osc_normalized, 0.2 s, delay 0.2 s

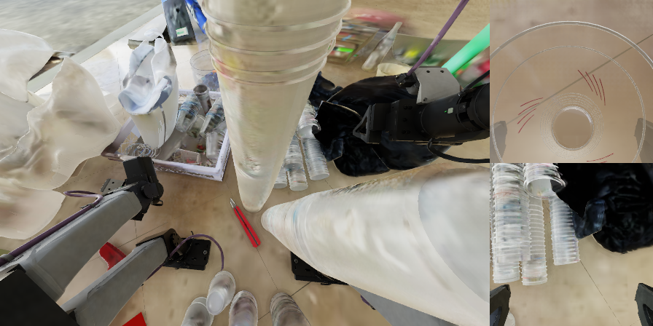R 277 -275 314, 50 -1 -87, -1 -100 1, 90. L 146 423 76, 0 77 -64, 100 -1 -2, 90. Camera 56 -3 557, 47 7 -88, 7 -100 -4

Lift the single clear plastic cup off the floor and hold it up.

[0.000, 0.000, 0.000, 0.000, 0.000, 0.000, -1.00, -0.003, 0.003, -0.001, 0.000, 0.000, 0.000, -1.00]
